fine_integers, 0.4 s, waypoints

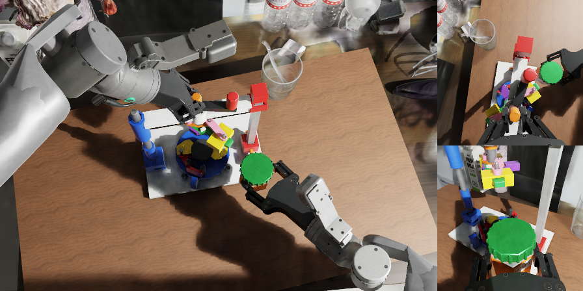R 378 -106 180, 83 50 -25, 52 -86 0, 54. L 477 -16 351, 9 -49 -87, -98 -17 0, 16. Camera 169 19 1042, 31 -7 -95, -23 -97 0
37780,-10617,18015,-21688,-6102,-16855,5403,47695,-1624,35142,21086,-17685,5668,1598

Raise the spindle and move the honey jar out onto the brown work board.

42568,-18740,15018,-23848,-2234,-18517,4160,47691,-1682,32473,21079,-17690,5680,420
